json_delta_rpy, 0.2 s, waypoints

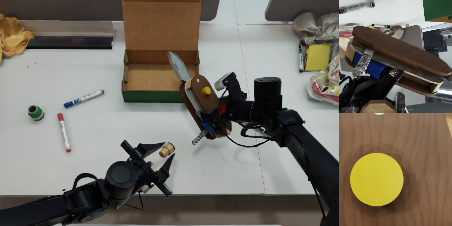R 377 -113 163, 38 76 -52, 72 -60 -35, 71. L 235 -2 179, 68 -63 -37, 71 69 14, 26. Camera -2 -2 848, 46 -1 -89, 1 -100 1

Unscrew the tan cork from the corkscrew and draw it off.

{"right": {"position": {"x": -13.7, "y": -5.2, "z": -1.1}, "rotation": {"roll": -3.8, "pitch": 1.1, "yaw": 5.8}, "grip": 0.63}, "left": {"position": {"x": 5.4, "y": 29.3, "z": -11.7}, "rotation": {"roll": -1.6, "pitch": 6.4, "yaw": -2.6}, "grip": 0.00}}
